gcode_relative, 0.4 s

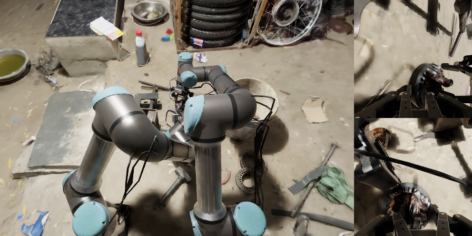R 667 -53 45, -16 6 -98, 38 93 -1, 55. L 599 -78 25, 67 6 -74, 74 7 67, 24. Camera -88 -15 989, 56 -1 -83, -1 -100 1

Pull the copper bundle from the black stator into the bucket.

T1 G91 G1 X-0.3 Y0.2 Z0.0 A0.0 B0.0 C0.0 S55.6
T2 G91 G1 X0.1 Y0.0 Z-0.3 A0.0 B0.0 C0.0 S23.7
